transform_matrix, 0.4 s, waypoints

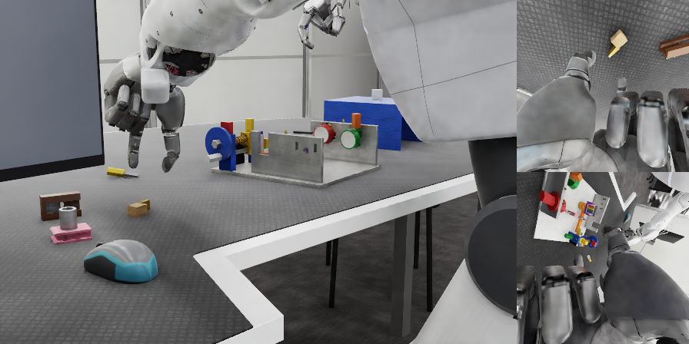R 460 -212 266, -51 41 -76, -86 -15 49, 56, tips -58 -64 198, -55 -131 199, -28 -79 94, -8 -80 88, 11 -86 81. L 363 357 76, -4 14 -99, 98 18 -1, 53, tips -55 68 193, -54 133 194, -26 85 90, -5 87 85, 13 92 75. Camera -397 926 251, 67 -72 -20, -73 -68 0
right matrix: -0.091 -0.858 -0.506 0.460 -0.898 -0.149 0.414 -0.212 -0.430 0.492 -0.757 0.266; gripper: 0.056; thumb: -0.058 -0.064 0.198; index: -0.055 -0.131 0.199; middle: -0.028 -0.079 0.094; ring: -0.008 -0.080 0.088; little: 0.011 -0.086 0.081
left matrix: -0.173 0.984 -0.035 0.363 0.974 0.177 0.143 0.357 0.147 -0.010 -0.989 0.076; gripper: 0.053; thumb: -0.055 0.068 0.193; index: -0.054 0.133 0.194; middle: -0.026 0.085 0.090; ring: -0.005 0.087 0.085; little: 0.013 0.092 0.075

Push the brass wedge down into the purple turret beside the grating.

right gripper: 0.058
left matrix: -0.172 0.984 -0.035 0.364 0.969 0.176 0.173 0.372 0.177 -0.004 -0.984 0.051; gripper: 0.055; thumb: -0.055 0.069 0.193; index: -0.054 0.132 0.194
